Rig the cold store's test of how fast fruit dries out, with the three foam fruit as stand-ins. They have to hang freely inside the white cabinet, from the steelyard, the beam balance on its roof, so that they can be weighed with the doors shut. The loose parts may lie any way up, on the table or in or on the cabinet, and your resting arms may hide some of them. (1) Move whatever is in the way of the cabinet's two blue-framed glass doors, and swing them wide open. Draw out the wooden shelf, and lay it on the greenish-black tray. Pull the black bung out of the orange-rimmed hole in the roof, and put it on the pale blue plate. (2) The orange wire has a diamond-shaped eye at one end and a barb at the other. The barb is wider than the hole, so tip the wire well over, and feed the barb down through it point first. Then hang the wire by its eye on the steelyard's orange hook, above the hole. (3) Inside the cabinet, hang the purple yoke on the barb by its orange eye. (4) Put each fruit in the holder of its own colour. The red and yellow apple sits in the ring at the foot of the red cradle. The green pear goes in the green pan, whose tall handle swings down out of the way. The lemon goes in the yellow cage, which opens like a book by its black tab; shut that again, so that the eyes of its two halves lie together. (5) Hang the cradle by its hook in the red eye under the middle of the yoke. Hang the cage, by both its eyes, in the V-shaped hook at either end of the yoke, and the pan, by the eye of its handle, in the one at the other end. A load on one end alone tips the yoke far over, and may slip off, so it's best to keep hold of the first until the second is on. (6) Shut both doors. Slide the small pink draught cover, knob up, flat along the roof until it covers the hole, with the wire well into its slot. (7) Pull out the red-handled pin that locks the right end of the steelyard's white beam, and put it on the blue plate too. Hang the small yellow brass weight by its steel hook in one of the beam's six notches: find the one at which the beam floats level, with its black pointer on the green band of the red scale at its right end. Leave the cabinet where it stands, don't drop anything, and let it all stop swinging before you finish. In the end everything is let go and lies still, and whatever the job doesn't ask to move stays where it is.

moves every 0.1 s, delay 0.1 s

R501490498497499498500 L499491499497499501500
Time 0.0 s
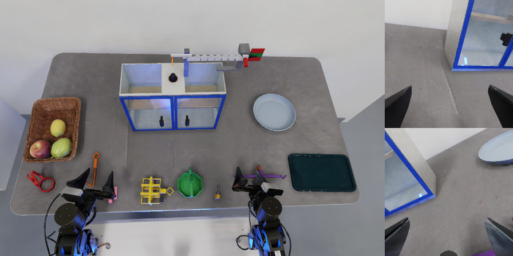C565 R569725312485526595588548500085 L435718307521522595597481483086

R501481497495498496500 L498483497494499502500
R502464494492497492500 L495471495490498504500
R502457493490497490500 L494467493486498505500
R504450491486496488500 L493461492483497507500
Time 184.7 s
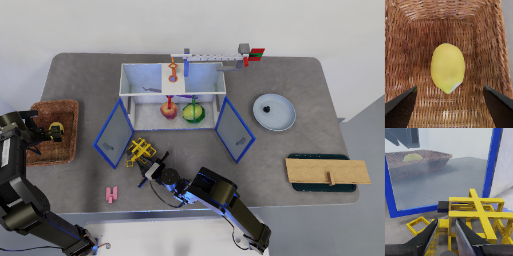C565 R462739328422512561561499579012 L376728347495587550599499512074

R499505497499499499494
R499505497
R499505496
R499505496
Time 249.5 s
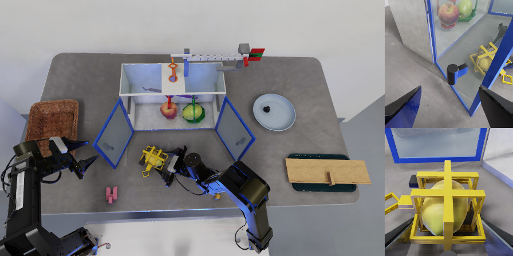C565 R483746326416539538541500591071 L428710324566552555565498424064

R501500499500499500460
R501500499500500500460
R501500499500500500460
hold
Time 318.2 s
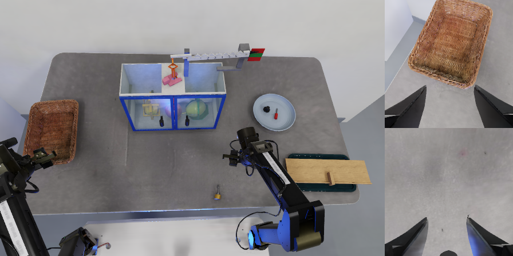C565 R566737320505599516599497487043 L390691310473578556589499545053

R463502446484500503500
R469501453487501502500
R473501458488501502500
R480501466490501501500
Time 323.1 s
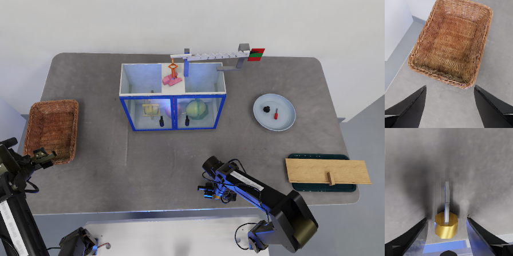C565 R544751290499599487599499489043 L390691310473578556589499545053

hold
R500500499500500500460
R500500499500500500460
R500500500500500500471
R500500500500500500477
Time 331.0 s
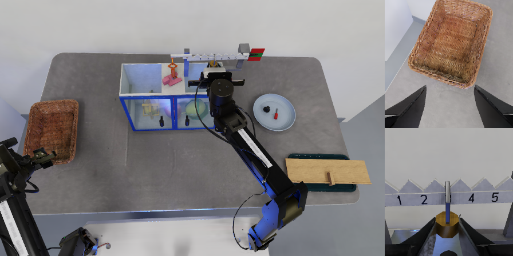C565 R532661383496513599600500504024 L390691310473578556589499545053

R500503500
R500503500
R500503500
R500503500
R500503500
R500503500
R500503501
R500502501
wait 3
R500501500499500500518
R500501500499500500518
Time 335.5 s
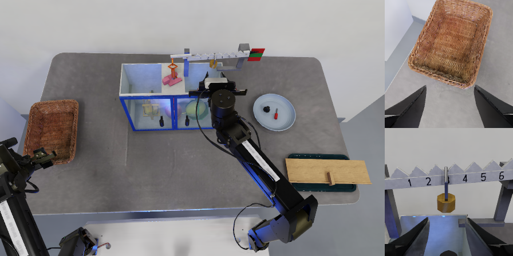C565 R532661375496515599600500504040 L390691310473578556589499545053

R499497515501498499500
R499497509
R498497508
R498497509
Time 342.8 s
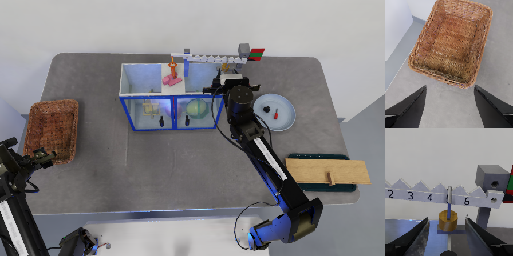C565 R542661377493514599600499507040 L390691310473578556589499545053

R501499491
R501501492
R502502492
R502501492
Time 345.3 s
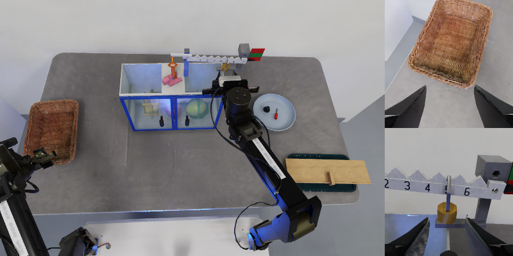C565 R543665379495516599600498505040 L390691310473578556589499545053

R499496507
R499496508
R500498509
R500498509
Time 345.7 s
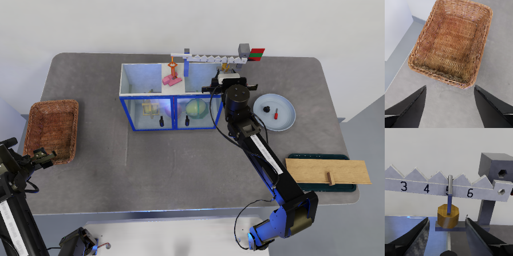C565 R542666381495515599600498506040 L390691310473578556589499545053

R500497508
R499497507
R500496505
R500495503
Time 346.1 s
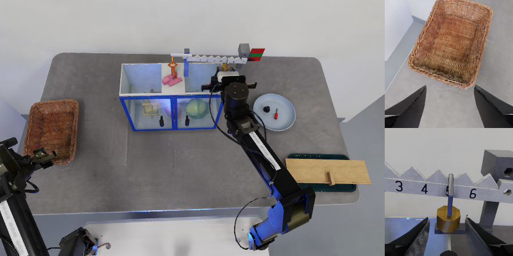C565 R542667384495516599600498506040 L390691310473578556589499545053

R500495502
R500496502
R500496501
R500495501
R500495501
R500496501
R500496501
R500495501
R500495501
R500496501
R500496501
R500494502
R501492502
R501493502
R501496501
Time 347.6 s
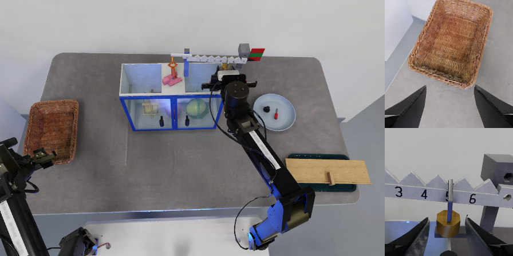C565 R542665384495515599600499505040 L390691310473578556589499545053

R500498501
R500497501
R500497501
R500497501
R500497501
R500497501
hold
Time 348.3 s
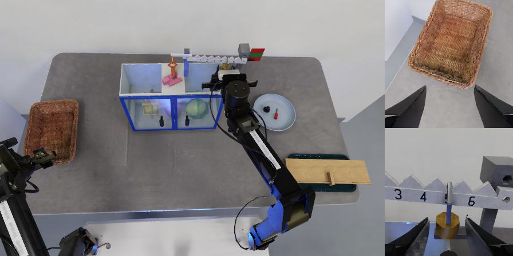C565 R542665384494514599600499506040 L390691310473578556589499545053

hold
hold
hold
R500500500500500500460
R500500500500500500460
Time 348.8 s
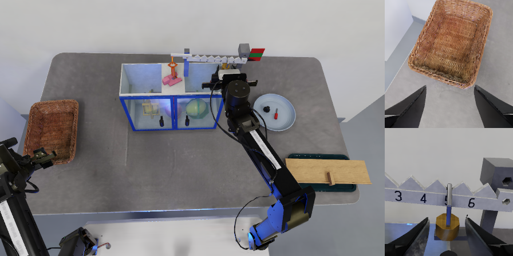C565 R542665384494514599600499506033 L390691310473578556589499545053

R500500500500500500474
R500500500500500500477
R500500500500500500477
R500500500500500500477
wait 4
R500492500
R500483500
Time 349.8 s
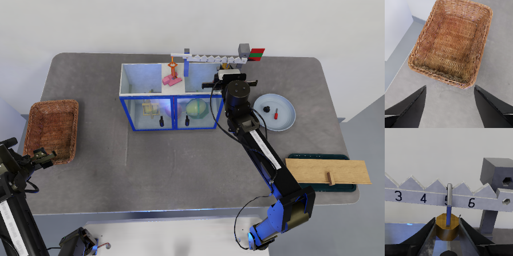C565 R542664385494514599600499506024 L390691310473578556589499545053

R500478500
R500479500
R494487499
R488493499
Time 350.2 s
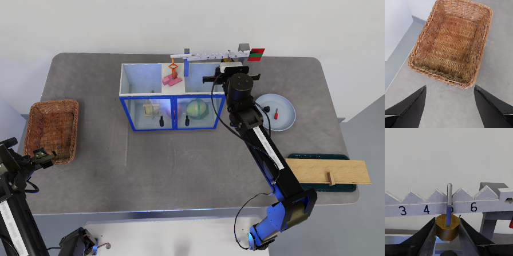C565 R542656385494514599600499507024 L390691310473578556589499545053

R485500499
R487503499
R494502499
R498503500
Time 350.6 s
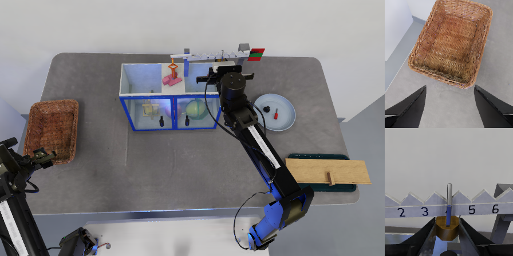C565 R537657384493515599600498508024 L390691310473578556589499545053

R501505500
R501507500
R501504499
R500504499
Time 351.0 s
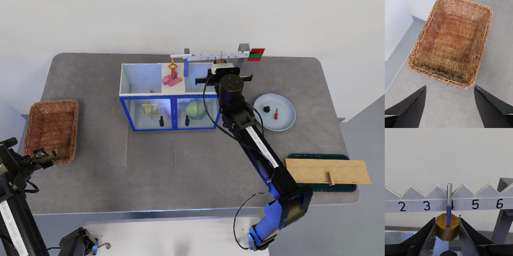C565 R537659385493515599600498507024 L390691310473578556589499545053

R500507499
R500508499
R500505499
R500502499
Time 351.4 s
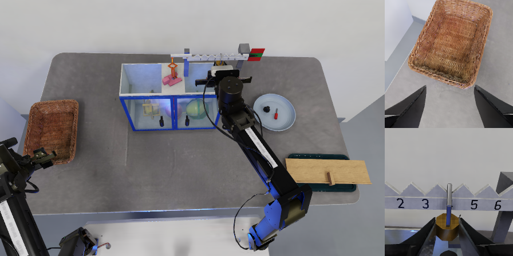C565 R537661385494514599600498507024 L390691310473578556589499545053

hold
hold
hold
hold
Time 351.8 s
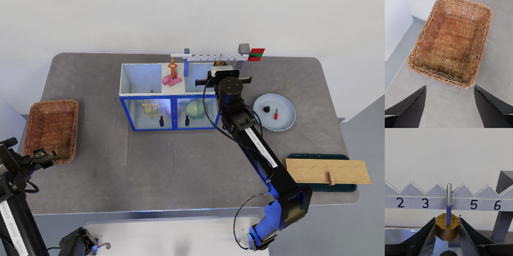C565 R537661385494514599600498506024 L390691310473578556589499545053

hold
hold
hold
hold
hold
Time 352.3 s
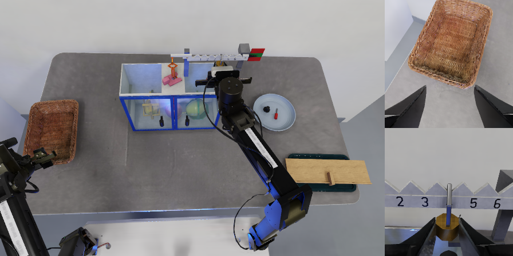C565 R537661384494514599600498506024 L390691310473578556589499545053

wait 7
R500500500500500500518
R499500500500500500518
R500500500500500500515
hold
hold
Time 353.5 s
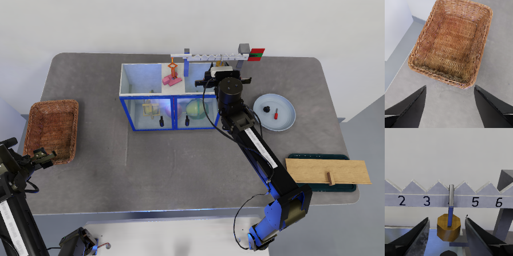C565 R537661384494514599600498507040 L390691310473578556589499545053

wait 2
R501499490
R501498482
R501495480
R501497489
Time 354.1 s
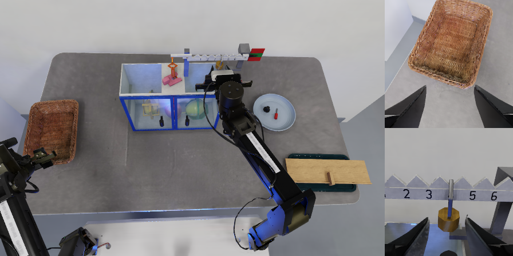C565 R537661380493514599600498507040 L390691310473578556589499545053

R501500491
R501501491
R501498490
R502498491
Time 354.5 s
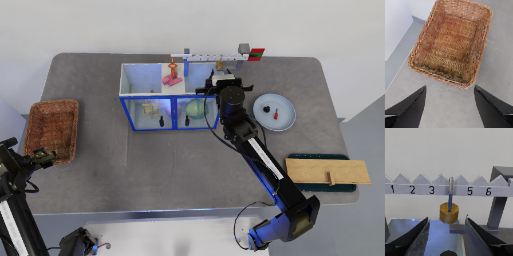C565 R537660376493514599600499507040 L390691310473578556589499545053

R502501492
R501501492
R501500492
R501500494
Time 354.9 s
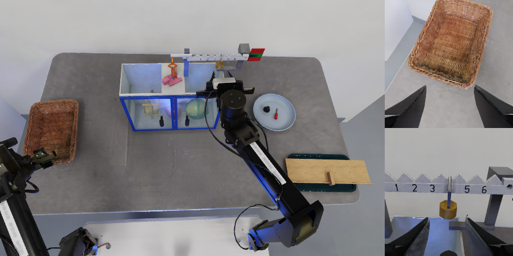C565 R537659373493513599600499507040 L390691310473578556589499545053

R501501497
R501502499
R501502499
R501502499
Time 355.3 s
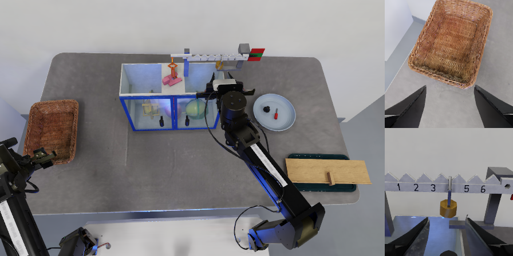C565 R537659372493513599600499507040 L390691310473578556589499545053

hold
hold
hold
hold
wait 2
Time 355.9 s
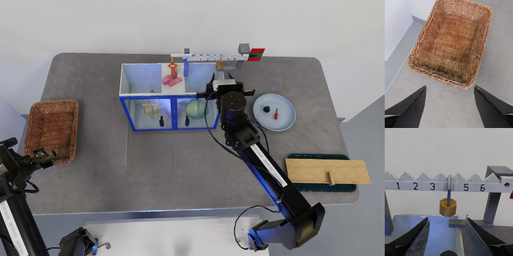C565 R537659372494514599600498507040 L390691310473578556589499545053

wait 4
R509506498498501501500
R518513496495502501500
R530522493492503501500
R536528491490504501500
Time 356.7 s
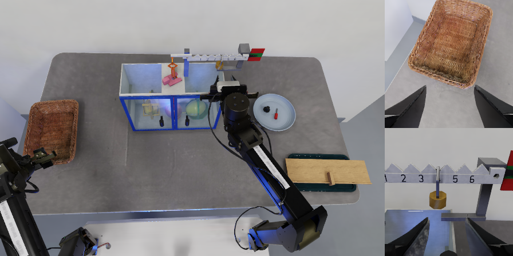C565 R542663371496518598600499504040 L390691310473578556589499545053

R543535489487504502500
R547538488486505502500
R551542487484505503500
R553543486484505503500
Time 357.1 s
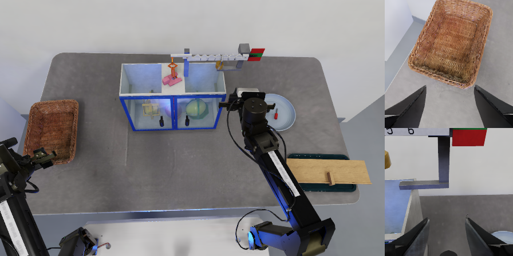C565 R560676367504534594600500496040 L390691310473578556589499545053

R554544486484505503500
R554544486484505503500
R549540487485504502500
R544537488486503502500
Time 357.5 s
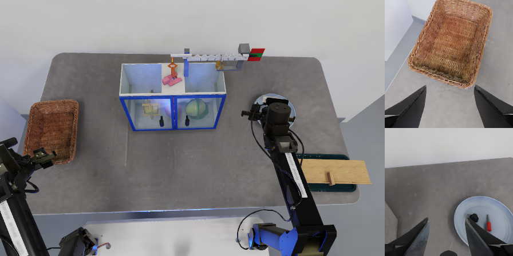C565 R583692362511553584599502486040 L390691310473578556589499545053

R538533490488502501500
R534529491489502501500
R526523493492501501500
R522518495493501501500
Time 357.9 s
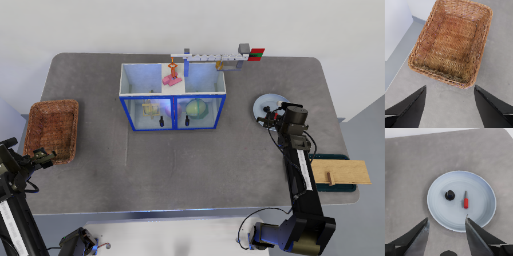C565 R598704358515566574598501480040 L390691310473578556589499545053

R515511498496500501500
R512509498497500501500
R507502501
R504501501499499500500
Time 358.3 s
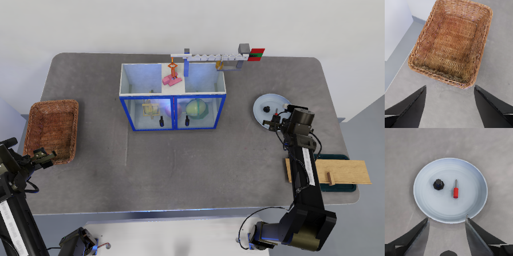C565 R604710357515571569598500478040 L390691310473578556589499545053

R501499502
R501497502
R501497502
R501497502
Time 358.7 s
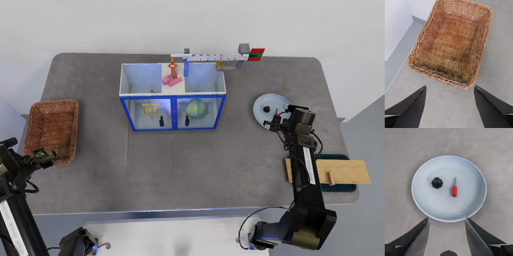C565 R605710356515572568598500478040 L390691310473578556589499545053

R500497503
R500497503
R500498503
R500498502
R500497502
R500497502
R500497502
R500497502
R500497502
R501498502
R501499502
hold
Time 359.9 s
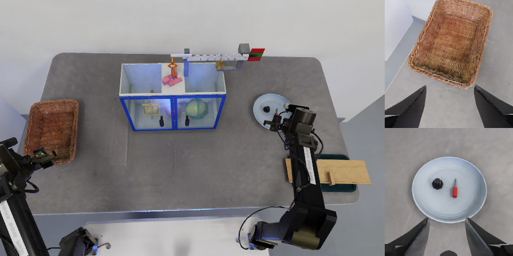C565 R605710357515571569598500479040 L390691310473578556589499545053

hold
hold
hold
hold
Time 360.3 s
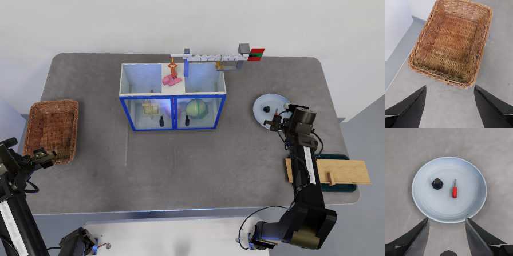C565 R605710357515571569598500479040 L390691310473578556589499545053

hold
hold
hold
hold
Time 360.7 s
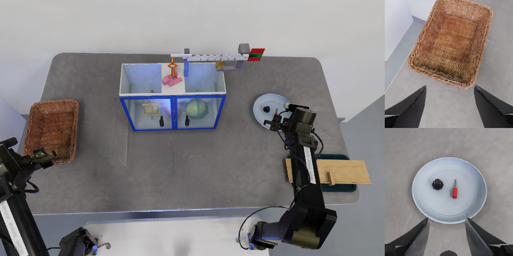C565 R605710357515571569598500479040 L390691310473578556589499545053

hold
hold
hold
hold
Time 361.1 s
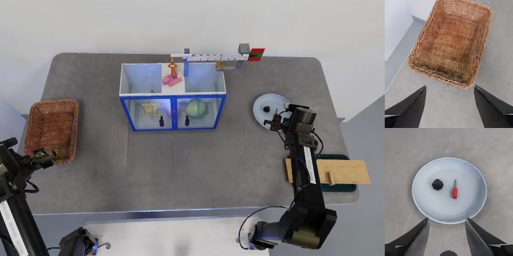C565 R605710357515571569598500479040 L390691310473578556589499545053

done
